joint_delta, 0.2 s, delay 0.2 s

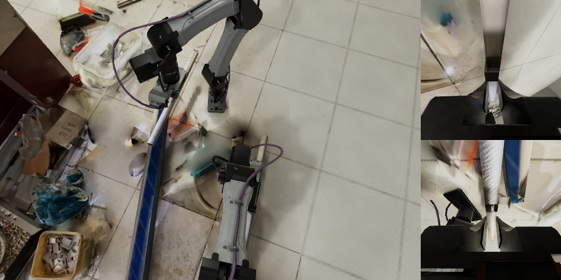R joints 32 68 57 -78 0 -41, 137 -342 133, 0 0 -100, 95 -30 0, 20. L joints -99 116 89 -64 24 3, -119 73 73, -40 8 -91, -90 19 40, 20. Camera 1 162 886, 2 -37 -93, -100 -5 0

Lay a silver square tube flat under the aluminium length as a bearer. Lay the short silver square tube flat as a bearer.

R757702625576502693480 L481499430605627424480
